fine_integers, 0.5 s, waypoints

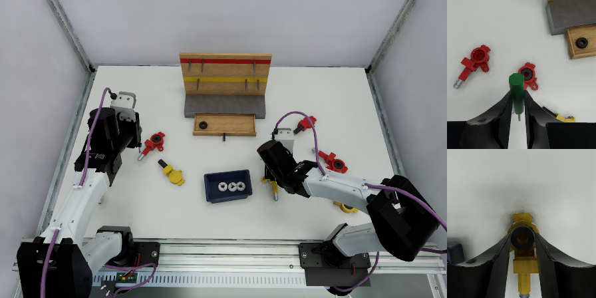R 266 -146 49, 71 0 -71, 0 -100 0, 30. L 330 279 175, 88 -13 -47, -15 -99 -1, 15. Camera -174 16 938, 50 0 -87, 1 -100 0
26556,-14590,4922,-29003,-39,-11985,2953,33048,27863,17540,26237,-2036,15836,1463

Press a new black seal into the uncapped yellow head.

26433,-14690,4159,-29079,-66,-11917,0,33047,27841,17539,26234,-2043,15835,0
